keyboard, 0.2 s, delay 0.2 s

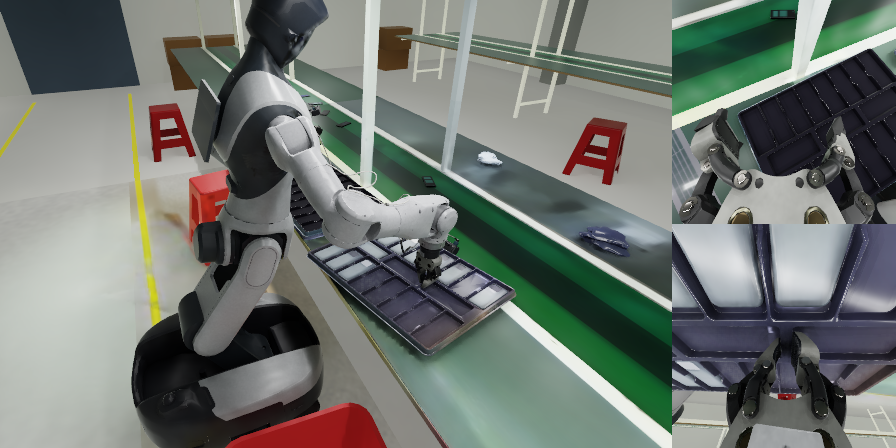R 275 811 988, -1 100 1, 61 1 -80, 14. L -68 646 1810, 82 57 2, 2 0 -100, 121. Camera 856, 0 52 86, 100 0 0

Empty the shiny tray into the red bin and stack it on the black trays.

R> r1 s1 x14
